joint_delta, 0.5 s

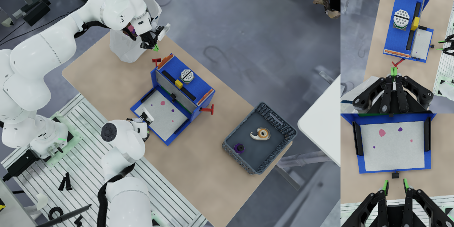R joints 54 1 2 -135 -29 143 79, 349 15 64, 38 -1 -93, -2 -100 0, 44. L joints -47 19 44 -87 -33 106 76, 651 203 247, 8 -33 -94, -97 -25 1, 0. Camera 255 -259 1183, 21 20 -96, 68 -73 0

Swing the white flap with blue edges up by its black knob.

R500500500500500500500501 L516531480517496482587500
